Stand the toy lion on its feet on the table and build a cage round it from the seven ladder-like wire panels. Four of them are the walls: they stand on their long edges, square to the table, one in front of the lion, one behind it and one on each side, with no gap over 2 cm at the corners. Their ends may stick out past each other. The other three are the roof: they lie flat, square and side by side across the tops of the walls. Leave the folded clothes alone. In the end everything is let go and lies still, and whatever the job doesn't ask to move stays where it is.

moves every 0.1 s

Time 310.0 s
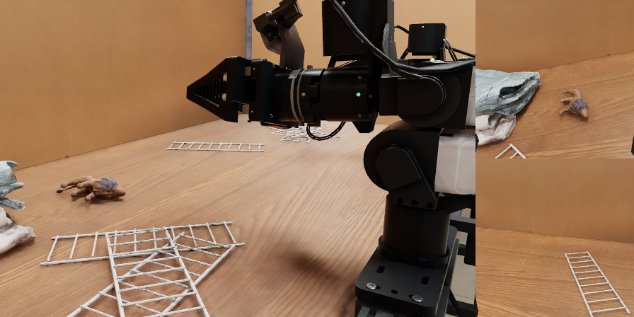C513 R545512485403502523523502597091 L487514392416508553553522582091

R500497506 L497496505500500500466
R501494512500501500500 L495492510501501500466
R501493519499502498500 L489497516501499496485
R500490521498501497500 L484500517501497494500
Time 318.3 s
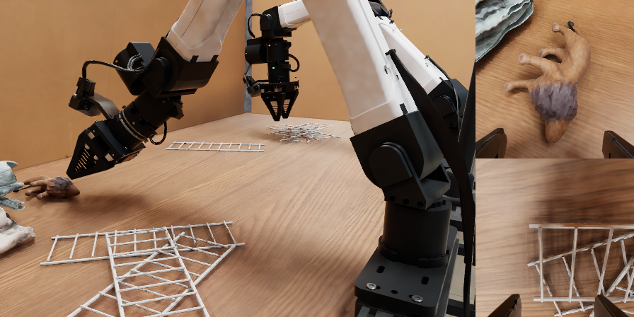C513 R528546546507600494561500579042 L432548426424564508516508598057

L497502499499499500500
L494505500
L489509500498497501500
L487511499497497501500
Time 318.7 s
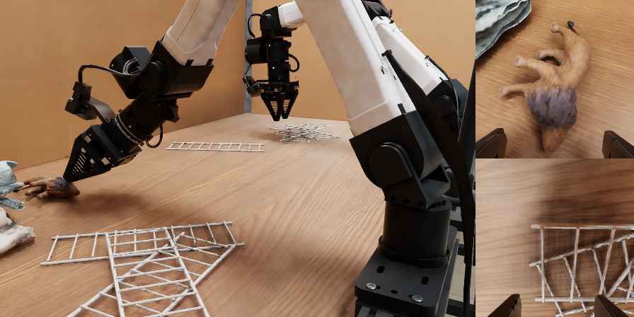C513 R528546546507600494561501579042 L429551427424565506516509598057

L490508498497497501500
L490505497498498502500
L490503497499498502500
L490504498
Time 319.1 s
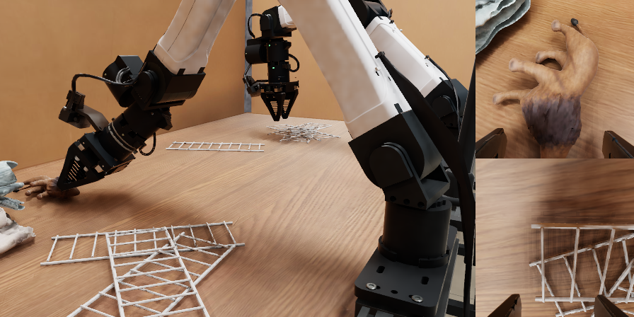C513 R528546546507600494561501579042 L427554427424565504514510598057

L490504498
L492501499
L493501500
L492501500
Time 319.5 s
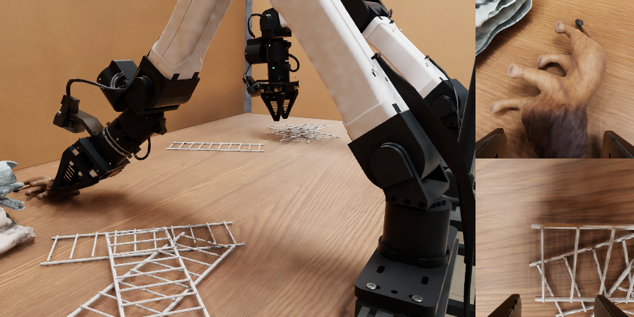C513 R528546546507600494561501579042 L425555426424565504514511598057

L492503500
L494502499
L496500500
L497498501
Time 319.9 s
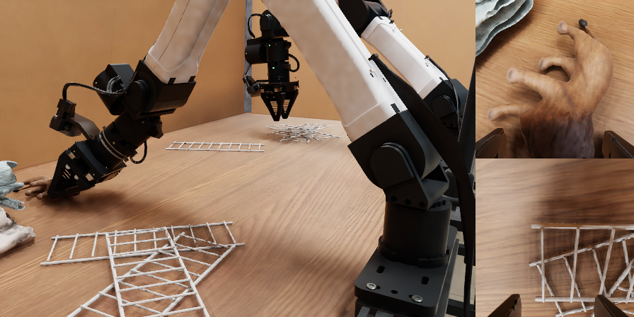C513 R528546546507600494561501579042 L423557426424565503513511598057

L498497502
L498498501
L499498501
hold
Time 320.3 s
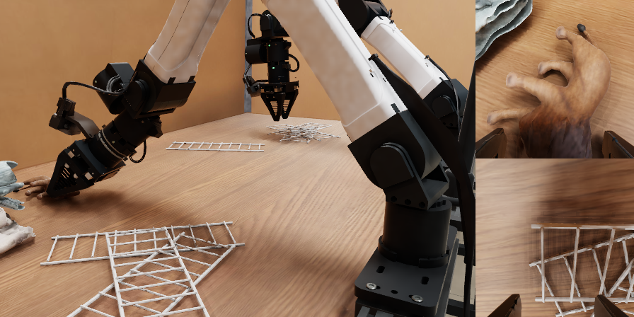C513 R528546546507600494561501579042 L423556426423564503513511599057

hold
hold
hold
L500500500499500500467
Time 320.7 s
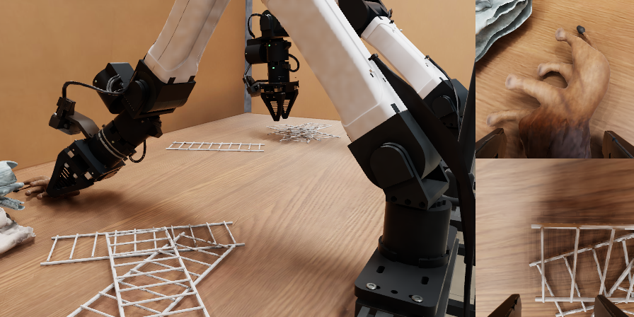C513 R528546546507600494561501579042 L423556426423564504513511599049

L500500500499500500467
L500500500500500500484
L500500500500500500486
L500500500500500500486
L500500500500500500486
L499490501501500501490
L498481501
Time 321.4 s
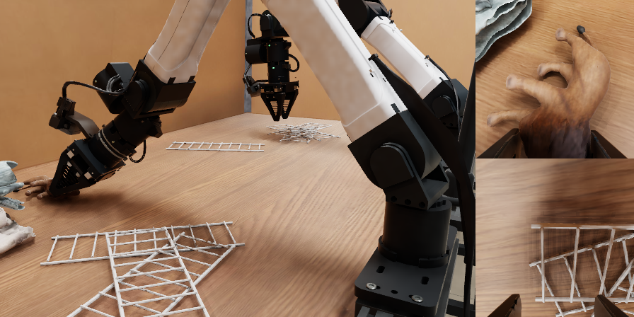C513 R528546546507600494561501579042 L423556426423564503513511598040

L508478504501501500490
L518475507501502499490
L530472510506501497490
L539470513511500495490
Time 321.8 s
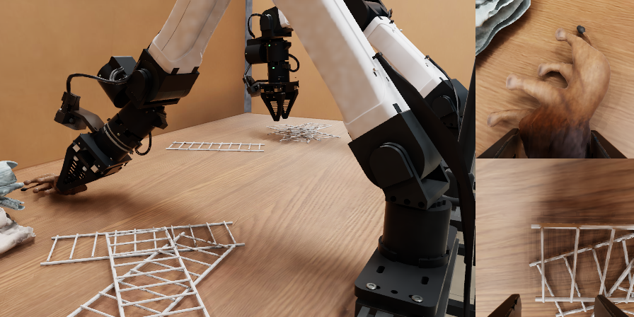C513 R528546546507600494561501579042 L427554427427568503515512598040

L542471516518498492490
L541473518523497490490
L538477519527496488490
L538481520528497487490
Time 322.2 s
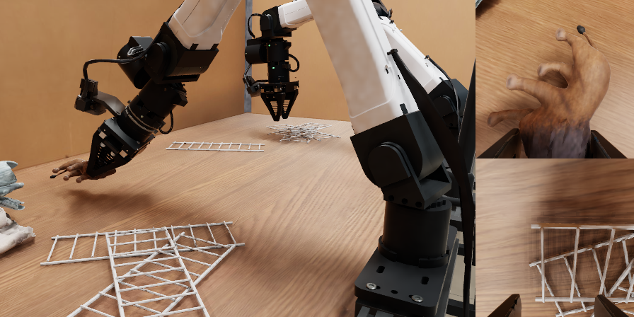C513 R528546546507600494561501579042 L438549431434574512512495599040

L539483520528497485490
L541485520528497484490
L543484520528498484490
L545485519528498483490
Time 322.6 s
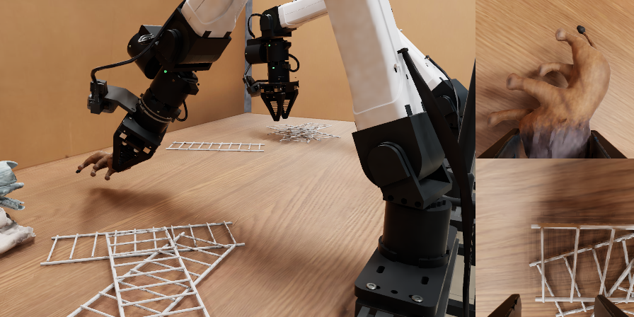C513 R528546546507600494561501579042 L448547435444578527506471596040

L546485519527498482490
L546485519527498482490
L546485519528498482490
L546485518528499482490
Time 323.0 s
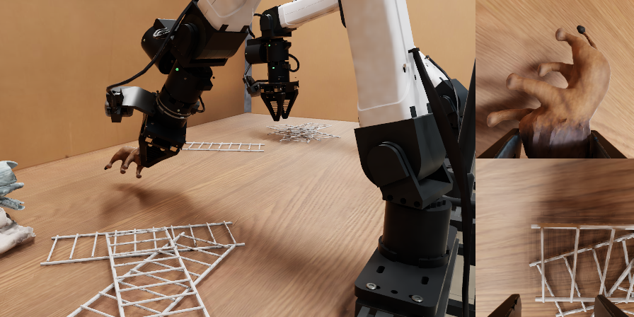C513 R528546546507600494561501579042 L458545439454578543496450587040

L547485518527499481490
L548486518527499481490
L549486517527499481490
L550487516526500480490
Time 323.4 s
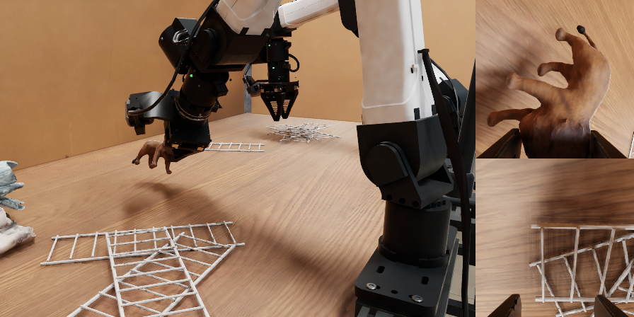C513 R528546546507600494561501579042 L469543443464571560485432572040

L550487514525500479490
L550487514525500479490
L550488513525500478490
L550489512524500478490
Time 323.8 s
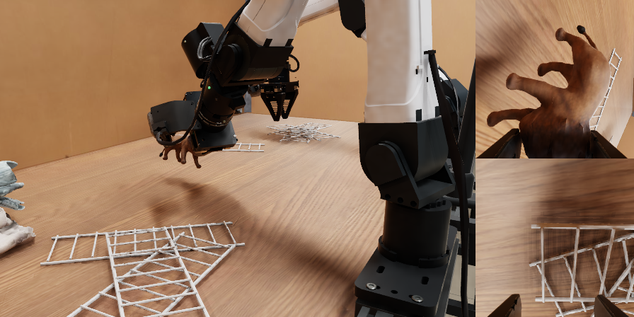C513 R528546546507600494561501579042 L480541448472559576473420553040

L554491512523501478490
L557491512521501478490
L548493508515501482490
L543496506510501485490
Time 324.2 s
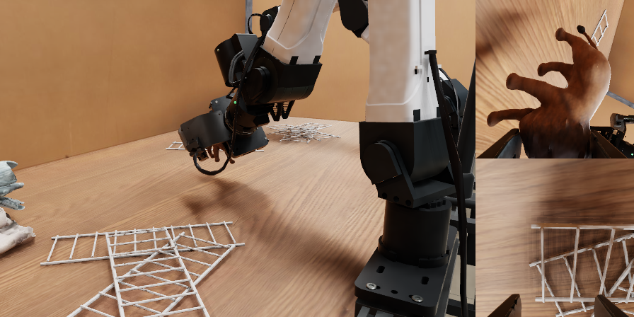C513 R528546546507600494561501579042 L493541452480548586460416537040

L538495505508501489490
L537497505507500492490
L526498501504499494490
L517505498502498495490
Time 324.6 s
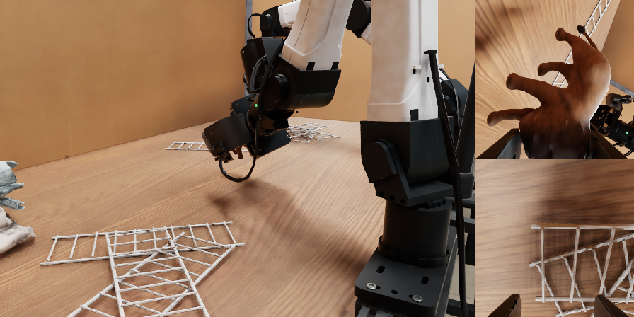C513 R528546546507600494561501579042 L503540456484543589456416532040

L511509496501498496490
L512514495500499496490
L513519494498500496490
L512515494498501496490
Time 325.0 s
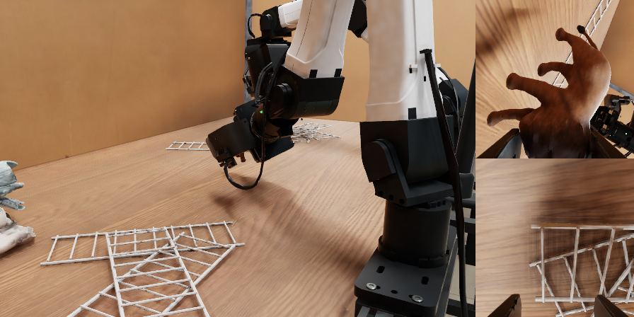C513 R528546546507600494561501579042 L504542456483542589455416530040

L509513494498500497490
L507511493
L506513493
L506514492499500497490
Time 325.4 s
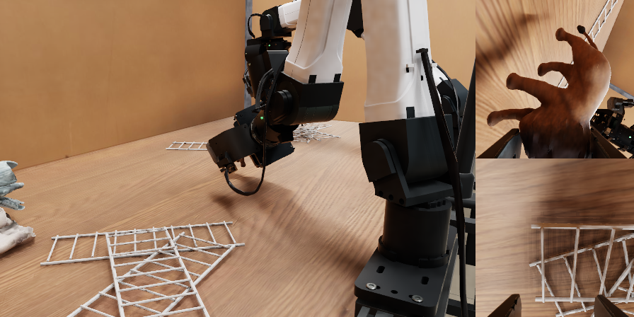C513 R528546546507600494561501579042 L504544456482542589455416530040

L506511492499500497490
L507508492499500497490
L507505493499501497490
L507504494499501497490
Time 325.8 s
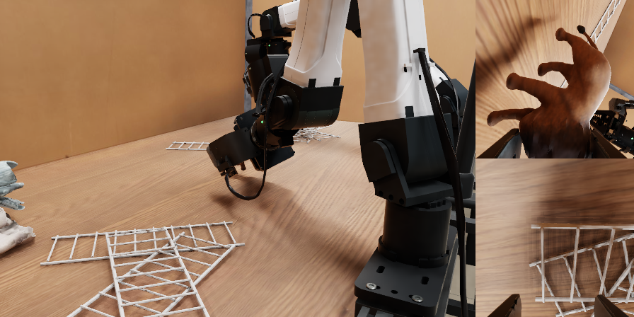C513 R528546546507600494561501579042 L504546456482542589455416530040

L508505494499501497490
L508505494499501497490
L507503495
L504500498
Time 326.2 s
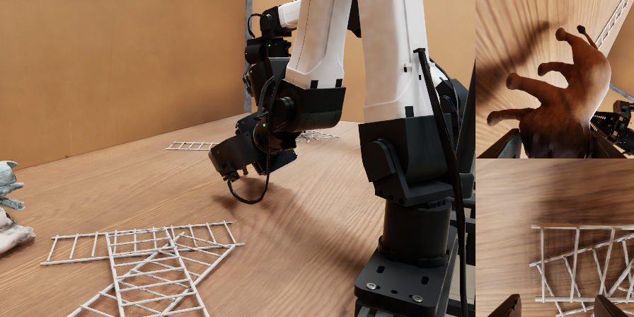C513 R528546546507600494562501579042 L505547454483544588453418532040

L502498499
L501497500
L501497500
L500496501
L500496501
L500496501
L501496501
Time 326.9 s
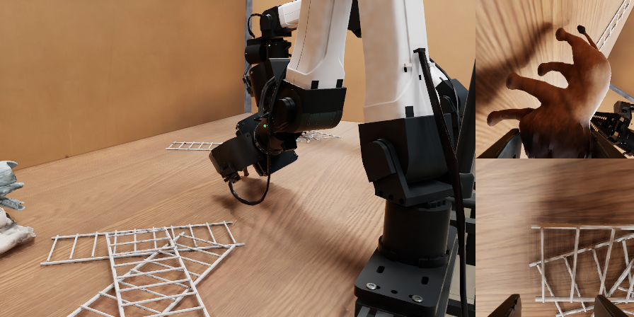C513 R528546546507600494562501579042 L505548454483544588452418532040

L501497501
L500498501
hold
hold
R500503500 L501501500
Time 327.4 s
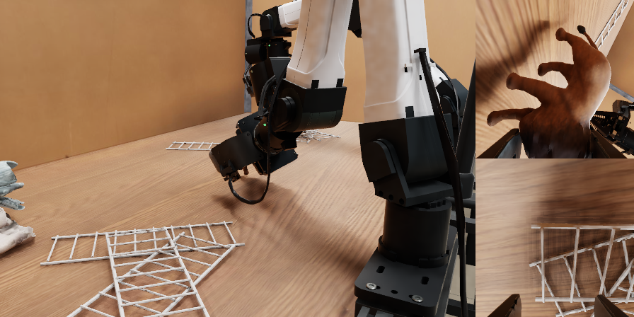C513 R528546546506600494561501579042 L505547454483544588452418531040

R500506500 L500503500
R501506499 L500504500
R503509497 L501508499
R503510497 L501510498
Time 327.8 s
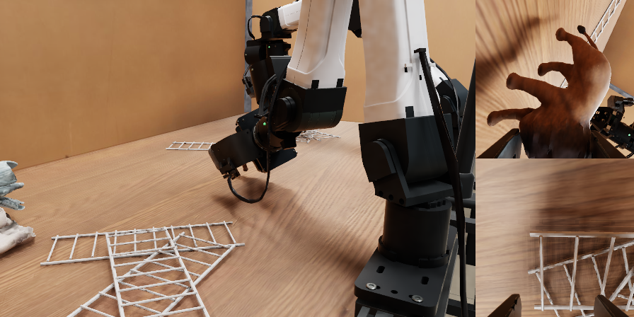C513 R527547546506600495561501579042 L505545455483541590454416529040

R503509497 L501512498
R503509497 L502514497497500498490
R502510497 L502516497497500498490
R503509497 L502517497496500498490
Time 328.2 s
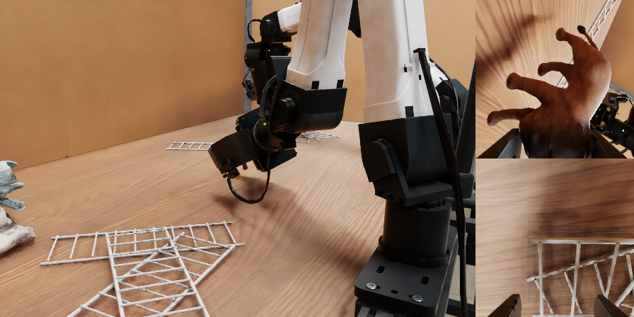C513 R527549546505600495561501579042 L505545455482540590454416528040

R503510497 L502518497496500498490
R503511497 L501517497496500498490
R503511497 L501516497496500498490
R504511497 L502516497496500498490
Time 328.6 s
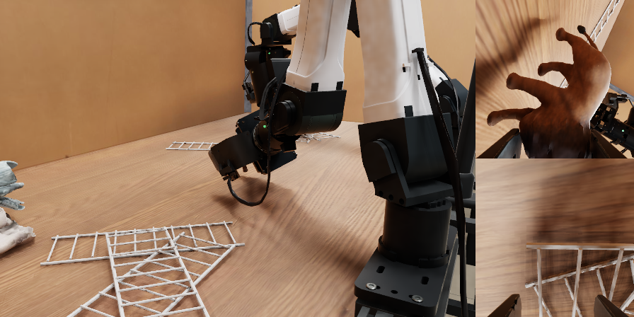C513 R527551547505600495561501579042 L505546455482540590454416529040

R503512497 L502516498497500498490
R504512496 L501516497497500498490
R504512496 L502517497496500498490
R504513496 L502517497496500498490
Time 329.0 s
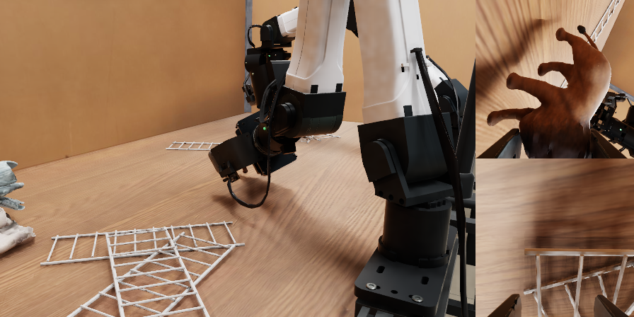C513 R527553547505600496561500579042 L505547455482540590454416528040

R503513497 L502516497496500498490
R503512496 L501516497496500498490
R504511496 L502515497496500498490
R504511496498500498500 L502515497496500498490
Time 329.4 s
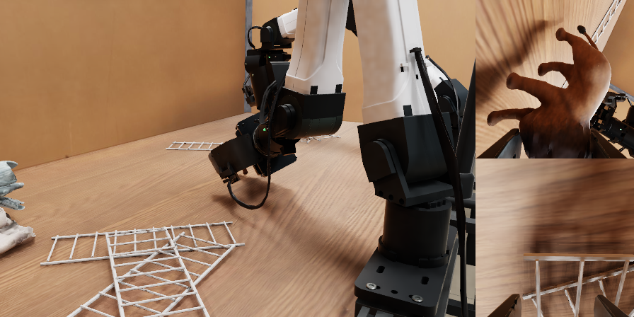C513 R527553547505600496561500579042 L505547455482540590454416529040

R504510496498500498500 L501515497496500498490
R504509496498500498500 L501515497496500498490
R504509496498500498500 L501511498
R500500500500500500500 L500500500500500500490
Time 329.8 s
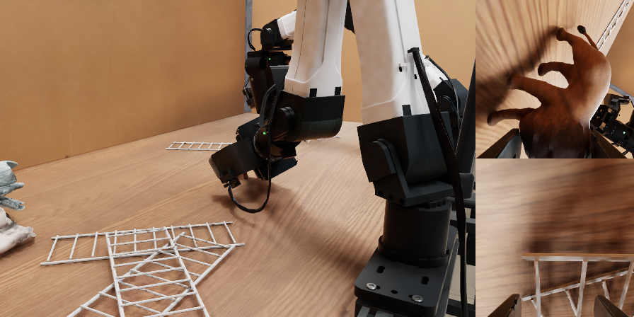C513 R528554546505600495561501579042 L505550454483542589453417530040

R500500500
hold
hold
hold
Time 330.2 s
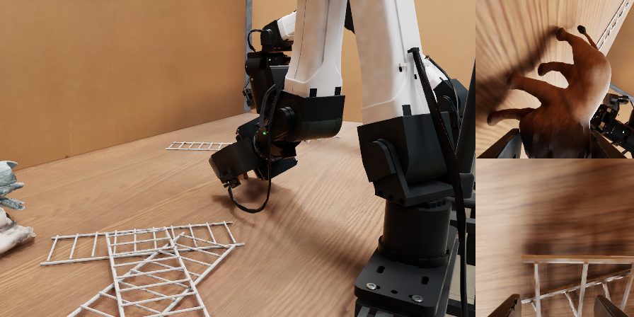C513 R528555546505600495561501579042 L505550454483542589453417530040

R501499499499500499500
R502500499498501498500
R502501499
R499502501
R498501502
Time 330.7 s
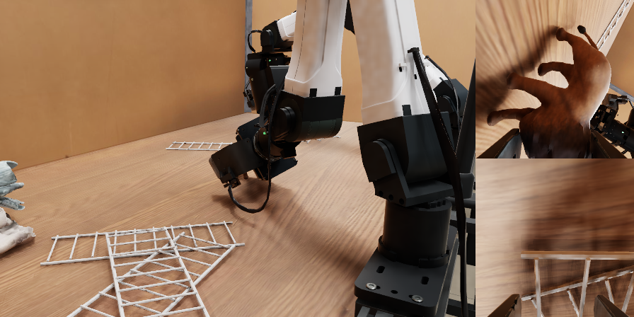C513 R528555546506600494562501579042 L505550454483542589453417530040

R498501502
R498500502
R498500502
R498500502
R498500501
hold
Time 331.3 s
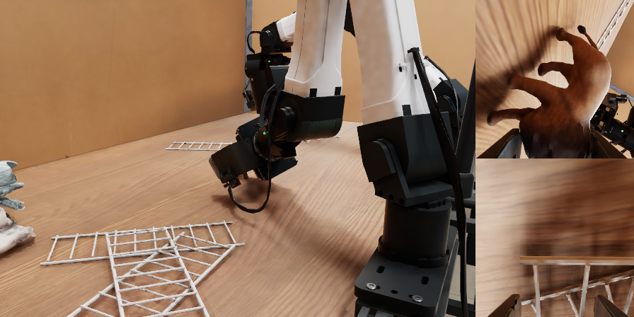C513 R528556546506600494562501578042 L505550454483542589453417530040

hold
hold
hold
hold
hold
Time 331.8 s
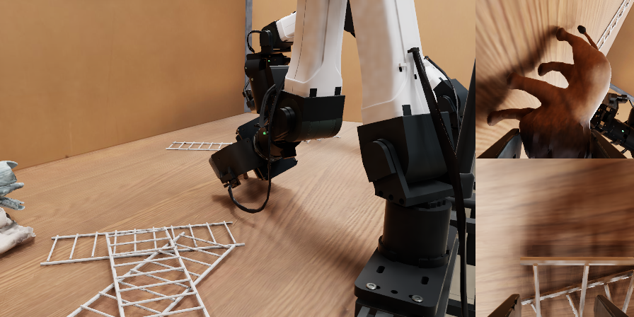C513 R528555546506600494562501578042 L505550454483542589453417530040

R500500500500500500472 L500500500500500500519
R500500500500500500472 L500500500500500500519
R500500500500500500486 L500500500500500500513
R500500500500500500488
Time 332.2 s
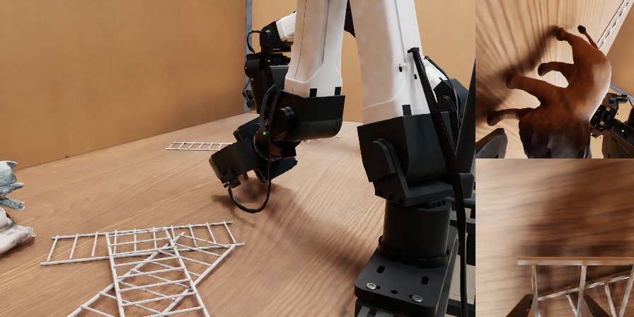C513 R528555546506600494562501578027 L505550454483542589453417530057

R500500500500500500488
R500500500500500500488
R499491502501500501490 L498496494
R498481503 L496492487501498500500
R494474498502500502490 L499487480
R490471492503499503490 L500481476502499502500
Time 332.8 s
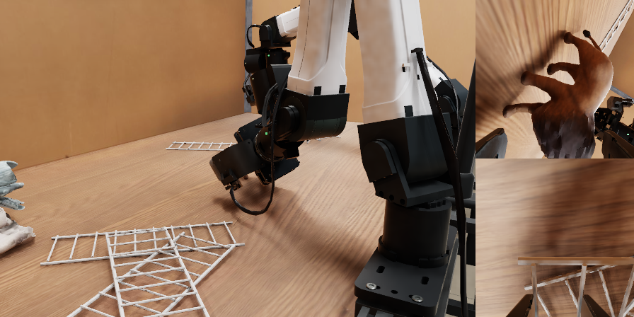C513 R528552546507600493562501578027 L505549450482544588451418531057

R487475478502499504490 L500480471
R480472468503499506490 L499481466501501502500
R483473473503499506490 L499486476
R479471475506500510490 L496485480499504503500
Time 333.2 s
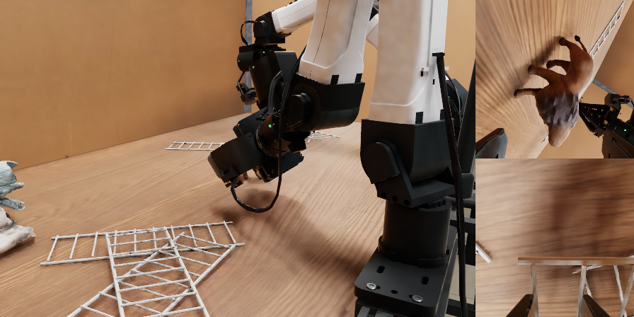C513 R523550537506600493561502579027 L505545440482545587449419531057

R476472474509501512490 L493488479497505502500
R479473473508501512490 L490484479499505504500
R475471467510500514490 L492483482499507505484
R474472467511500517490 L495489481496508503484
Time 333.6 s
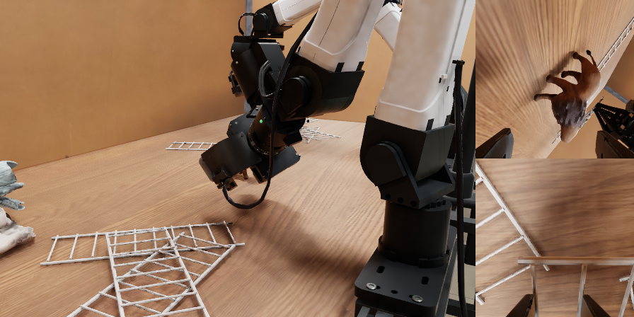C513 R514547529493600502560502580027 L503546430485553583446425539046

R479474470510500515490 L494487486497508504492
R480474468510500515490 L490481489498508506500
R479475468511501516490 L488481488497508506500
R483476470510501515490 L488481489498508506500
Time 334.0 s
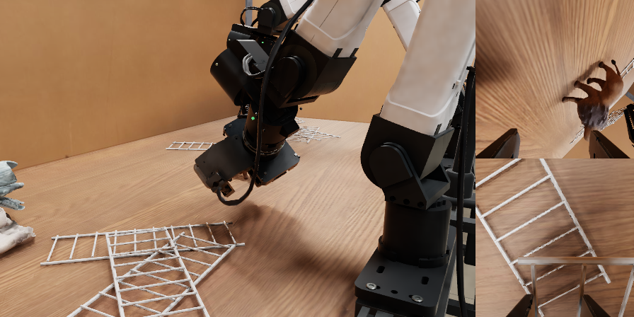C513 R506544521479597510558504581027 L502547423491562578444432547042

R483475470511501515490 L485480488498508507500
R483475471512501516490 L484480486496509507500
R486477474511502515490 L483480487497508508500
R486477472511502515490 L480480486497509509500
